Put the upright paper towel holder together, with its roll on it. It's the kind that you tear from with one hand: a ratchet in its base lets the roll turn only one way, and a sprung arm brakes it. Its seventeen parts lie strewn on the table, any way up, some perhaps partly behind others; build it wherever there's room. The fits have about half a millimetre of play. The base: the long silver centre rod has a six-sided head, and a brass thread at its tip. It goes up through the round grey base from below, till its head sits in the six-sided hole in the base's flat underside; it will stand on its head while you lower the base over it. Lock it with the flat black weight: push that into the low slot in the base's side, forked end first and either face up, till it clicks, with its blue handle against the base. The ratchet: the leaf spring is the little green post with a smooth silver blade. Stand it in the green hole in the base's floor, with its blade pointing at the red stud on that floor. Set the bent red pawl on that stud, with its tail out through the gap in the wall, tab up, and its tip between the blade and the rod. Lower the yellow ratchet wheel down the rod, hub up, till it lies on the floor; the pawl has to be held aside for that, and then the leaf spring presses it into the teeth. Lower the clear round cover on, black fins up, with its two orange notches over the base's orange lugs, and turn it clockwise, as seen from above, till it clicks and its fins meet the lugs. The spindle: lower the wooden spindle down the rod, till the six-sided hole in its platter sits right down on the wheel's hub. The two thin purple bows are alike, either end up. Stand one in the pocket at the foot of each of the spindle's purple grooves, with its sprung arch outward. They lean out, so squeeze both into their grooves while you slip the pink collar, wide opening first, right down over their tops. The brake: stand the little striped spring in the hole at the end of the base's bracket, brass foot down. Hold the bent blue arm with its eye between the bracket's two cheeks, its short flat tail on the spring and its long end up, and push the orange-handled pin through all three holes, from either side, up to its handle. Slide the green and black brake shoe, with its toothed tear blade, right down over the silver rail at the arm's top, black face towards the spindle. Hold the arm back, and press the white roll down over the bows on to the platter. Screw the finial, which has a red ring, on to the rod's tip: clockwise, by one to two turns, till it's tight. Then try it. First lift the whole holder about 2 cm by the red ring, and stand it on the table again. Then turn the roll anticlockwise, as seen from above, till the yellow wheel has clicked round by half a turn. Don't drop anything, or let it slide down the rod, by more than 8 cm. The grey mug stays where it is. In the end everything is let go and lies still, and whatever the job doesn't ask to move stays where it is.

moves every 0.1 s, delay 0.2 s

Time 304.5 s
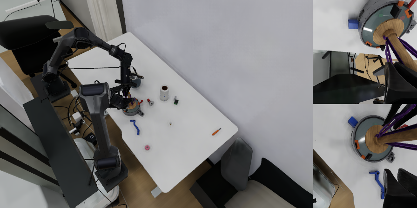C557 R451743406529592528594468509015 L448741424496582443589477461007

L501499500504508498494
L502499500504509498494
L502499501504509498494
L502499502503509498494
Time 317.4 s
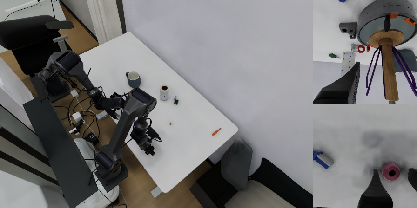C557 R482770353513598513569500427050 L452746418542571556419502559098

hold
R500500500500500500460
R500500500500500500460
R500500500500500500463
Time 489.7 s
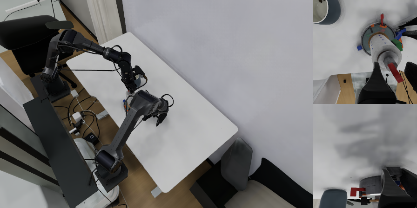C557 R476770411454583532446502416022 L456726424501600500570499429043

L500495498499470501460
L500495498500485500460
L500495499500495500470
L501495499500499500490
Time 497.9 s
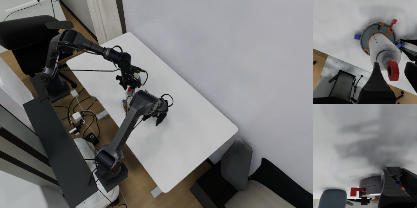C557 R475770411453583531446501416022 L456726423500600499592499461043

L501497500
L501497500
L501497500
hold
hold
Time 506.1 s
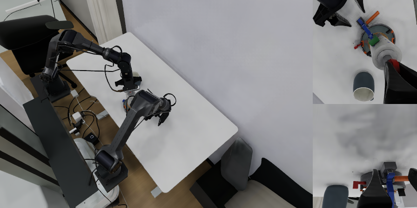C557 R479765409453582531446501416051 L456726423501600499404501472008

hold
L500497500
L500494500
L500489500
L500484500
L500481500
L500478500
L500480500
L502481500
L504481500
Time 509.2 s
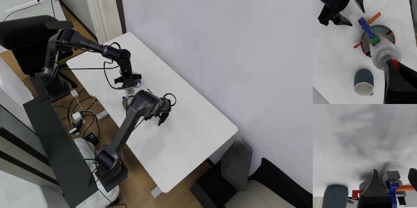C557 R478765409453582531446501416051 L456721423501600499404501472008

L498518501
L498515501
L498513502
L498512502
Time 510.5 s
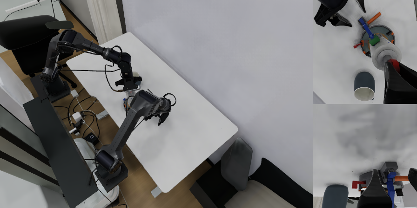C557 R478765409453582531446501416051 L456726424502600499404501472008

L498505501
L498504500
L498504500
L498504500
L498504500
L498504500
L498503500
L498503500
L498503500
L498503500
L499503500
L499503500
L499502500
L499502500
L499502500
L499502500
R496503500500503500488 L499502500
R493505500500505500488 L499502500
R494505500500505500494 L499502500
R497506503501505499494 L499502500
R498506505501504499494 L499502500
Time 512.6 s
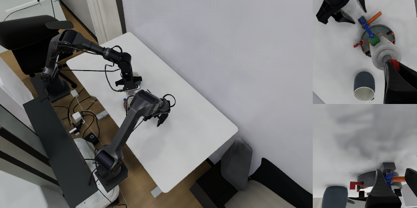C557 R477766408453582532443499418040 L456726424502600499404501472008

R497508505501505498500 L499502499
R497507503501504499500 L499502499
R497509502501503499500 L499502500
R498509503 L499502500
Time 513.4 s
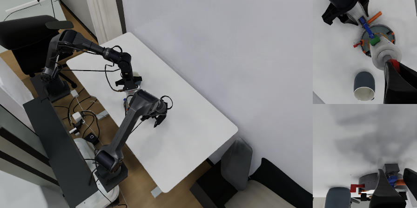C557 R475768410455582535439501421034 L456726424502600499404501472008

R501505500 L499502499
R501505500 L499502499
R501504500 L499502500
R500503500 L499502499
L499502499
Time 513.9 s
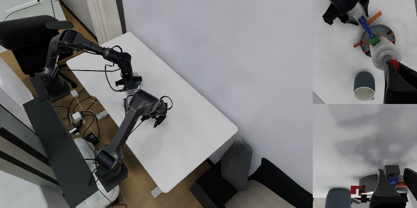C557 R475769410456582536439501421034 L456726424502600499404501472008

L499502499
L499502499
L499502499
R500500500500500500482 L499502499
R500500500500500500482 L499502499
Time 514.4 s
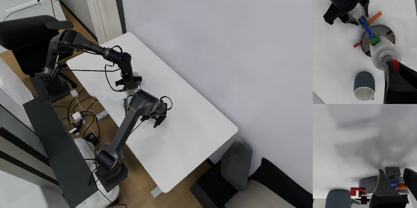C557 R475769410456582536439501421034 L456726424502600499404501472008

R500500500500500500491 L499502499
R500500500499500500495 L499502499
R500500500500500500495 L499502499
R500500500500500500495 L499502499
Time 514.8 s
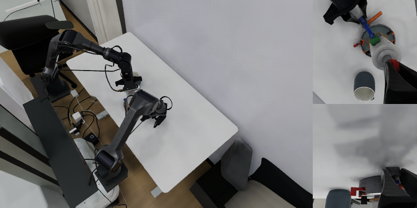C557 R475769410456582536438501421022 L456726424502600499404501472008

R500500500500500500505 L499502499
L499502499
L499502499
L499502499
L499502499
L499502499
L499502499
L499502499
L499502499500504500493
L499502499500508500493
L499502499500511500493
L499502499500513500493
L499502499500514500493
L499502499500514500493
L500500500500500500493
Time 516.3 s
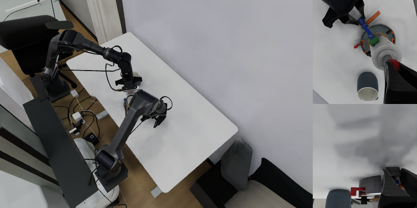C557 R475769410456582536438501421022 L456726424502600499402501481008

L500500500500500500493
hold
hold
L500500500500500500540
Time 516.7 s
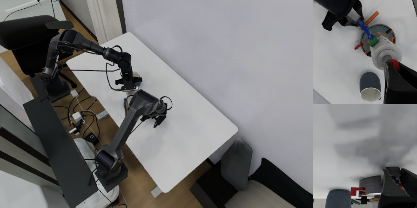C557 R475769410456582536438501421022 L456726424502600499401501484008

L500500500500500500540
L500499499500500500540
L501494499500500499540
L502492499500500499530
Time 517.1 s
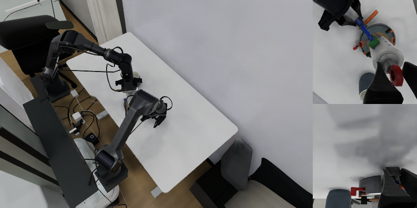C557 R475769410456582536438501421022 L456728424500600500401500484050

L502493499500500499516
L502493499
L503493499
L502494499
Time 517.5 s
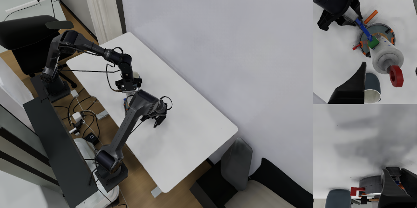C557 R475769410456582536438501421022 L456728424500600500401500484079

L501496499
hold
hold
hold
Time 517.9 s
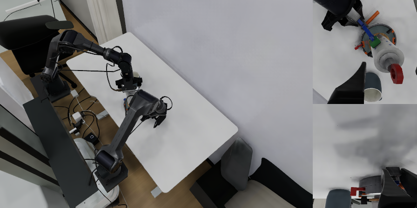C557 R475769410456582536438501421022 L457726424502600500401502484080

hold
L499503501500510500500
L499507501501521501500
L499513501502534501500
L499518502502542501500
L499525501502538502500
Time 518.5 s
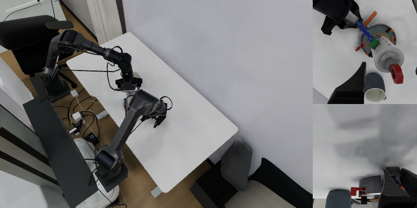C557 R475769410456582536438501421022 L457726424502600500400502501080

L498531501501531502500
L498531501501518502500
L498529501500509502500
L497521501500503501500
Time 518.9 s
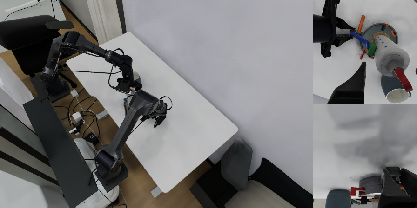C557 R475769410456582536438501421022 L457732424500600501407500537080

L497515501
L497512501
L497510501
L497510502
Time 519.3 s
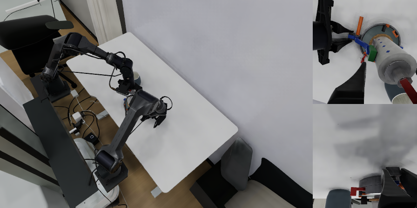C557 R475769410456582536438501421022 L457735424501600500408500539080

L496510502
L497509502
L498506501
L499503501
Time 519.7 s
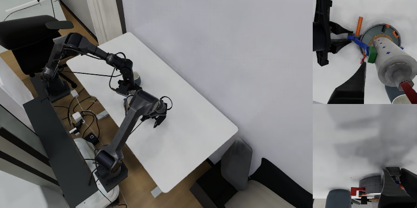C557 R475769410456582536438501421022 L456737424500600500408500540080

L500500501
hold
hold
L500500501500500500488
L500500501500499500488
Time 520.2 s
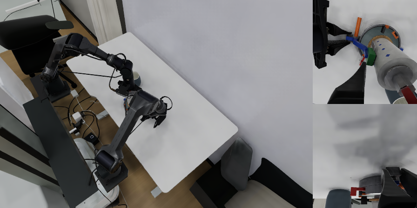C557 R475769410456582536438501421022 L456737424500600500408499540080

L501500502499499500493
L500501502
L500501501499500499460
L500500500499500499460
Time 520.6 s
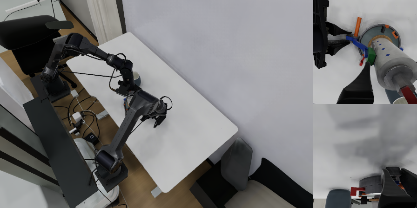C557 R475769410456582536438501421022 L456737425500600501408499540068

L501500499499499500460
L501500498500499500460
L501500498500499500460
hold
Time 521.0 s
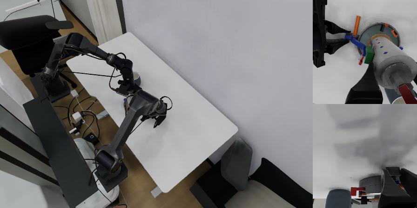C557 R475769410456582536438501421022 L456737425500600500408499540058

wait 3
L500500500500491500490
L500500500500483500490
L501500500499471500490
L501500500499464500490
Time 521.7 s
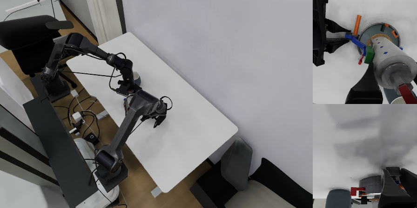C557 R475769410456582536438501421022 L456737425500600500405499532058

L501500500499458500490
L501500500499455500490
L501500500499454500490
L501500501499454500490
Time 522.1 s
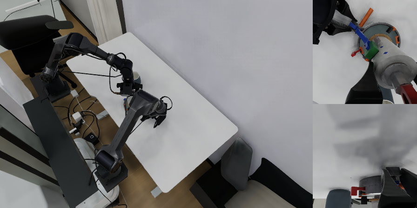C557 R475769410456582536438501421022 L456737425499600500400499490058

L501500501499455499490
L501500501500455499490
L500500501500454500490
L500500501500454500490
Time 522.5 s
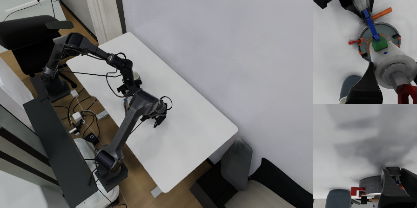C557 R475769410456582536438501421022 L456737424499600500418499443058

L500500501500455500490
L499500501500455500490
L499500502500455500490
L499500502500455500490
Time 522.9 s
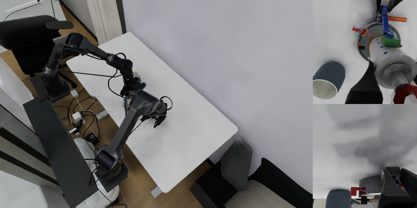C557 R475769410456582536438501421022 L456737424500600499457499410058

L499500502500455500490
L499500502500455501490
L498500502500454501490
L498500502500454501490
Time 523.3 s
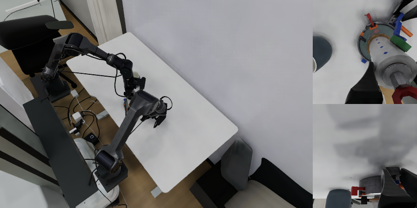C557 R475769410456582536438501421022 L456737423500600499506499400058

L499500502500454501490
L499500501500455501490
L499500501500455501490
L499500501500455501490
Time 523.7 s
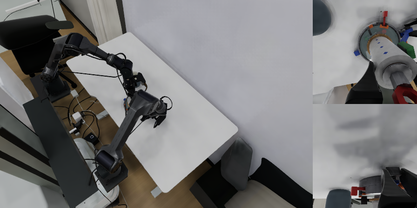C557 R475769410456582536438501421022 L457737423501600499554499416058

L498500501500455501490
L498500501500455501490
L498500501500454501490
L498500501499454501490
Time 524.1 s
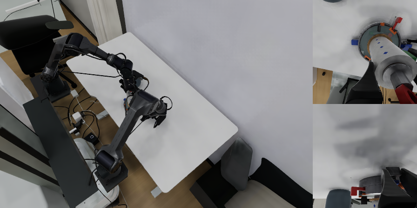C557 R475769410456582536438501421022 L457737423501600500588499453058

L498500500499455501490
L498500501499456501490
L498500501500461501490
L498500501500467501490
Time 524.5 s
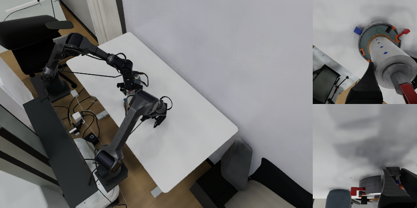C557 R475769410456582536438501421022 L458737424501600500600499501058

L498500501500480501490
L498500501500490501490
L498500501500497501490
hold
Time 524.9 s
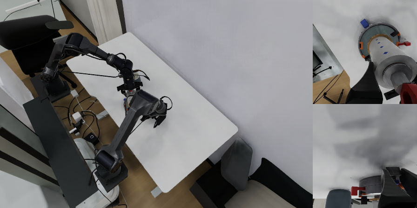C557 R475769410456582536438501421022 L458737424501600500596499529058

hold
hold
L499500500500492501490
L499500500500484501490
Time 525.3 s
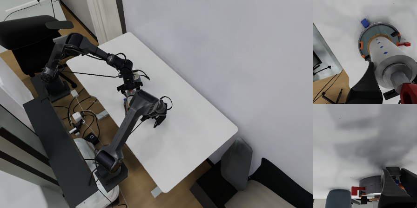C557 R475769410456582536438501421022 L458737424501600500596499529058

L498500500500486501490
L498500500500491501490
hold
hold
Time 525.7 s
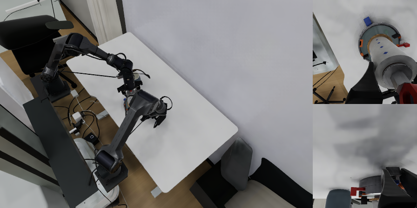C557 R475769410456582536438501421022 L458737424501600500591499542058

hold
hold
R500500500500499500528 L499500500500501501524
R500500500500500500528 L499500500500501501524
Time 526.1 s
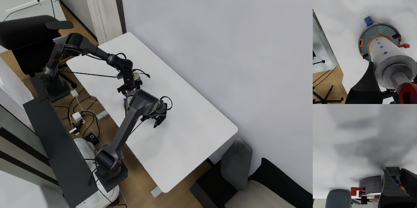C557 R475769410456582536438501421022 L458737424501600500590499543058

R500500500500500500518 L499500500500501501521
hold
L502498500
L502499500
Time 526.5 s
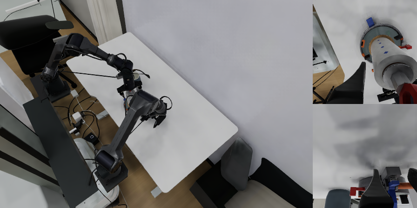C557 R475769410456582536439501421049 L457738424499600500590501543081

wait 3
R503496498 L500492500500502499500
R506492495 L500485500500503499500
R509485492 L500473500500506499500
R513478490 L501463500500507499500
R514472488 L501456499500508499500
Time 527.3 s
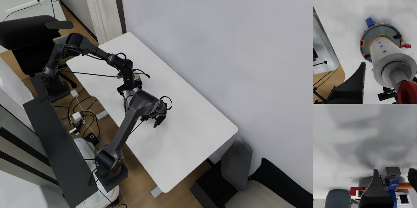C557 R476769409456583535439501421049 L457735424499600500592501540081

R515470487 L500453499500508499500
R513472487 L499458499500507499500
R511476488 L498463499500505499500
R506484491 L498476499500503499500
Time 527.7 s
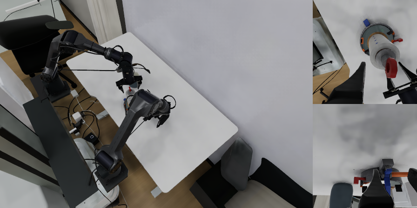C557 R481760406456582536438502421049 L458722424500600500595500532081

R502491494 L499486498
R500495497 L500493498
R499496498 L500495498
R499496498 L500495498
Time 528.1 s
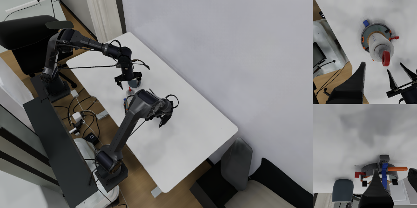C557 R482757404456582536439502421049 L457718424500600500595500530081

R500497498 L500495498
R500498499 L500496498
L500497498
L500498499
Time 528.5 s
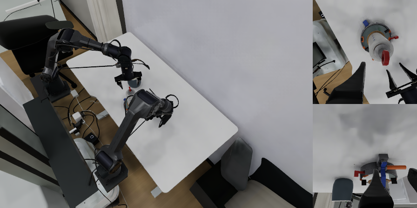C557 R482756404456582536439501421049 L458717424500600500595499530081

L499499499
hold
hold
hold
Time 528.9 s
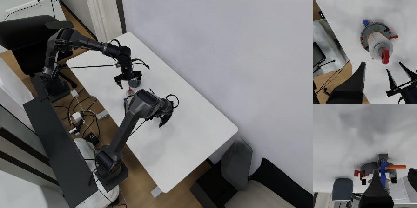C557 R482756404456582536439501421049 L458716424501600500595499530081

hold
hold
hold
hold
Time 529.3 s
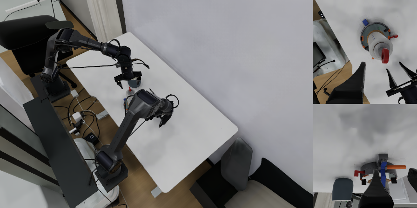C557 R482756404456582536439501421049 L458716424501600500595499530081

hold
hold
hold
hold
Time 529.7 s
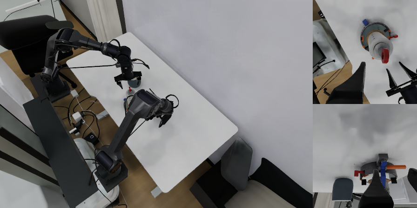C557 R482756404456582536439501421049 L458716424501600500595499530081

hold
hold
hold
hold
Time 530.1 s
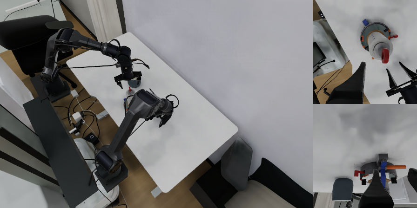C557 R482756404456582536439501421049 L458716424501600500595499530081

done
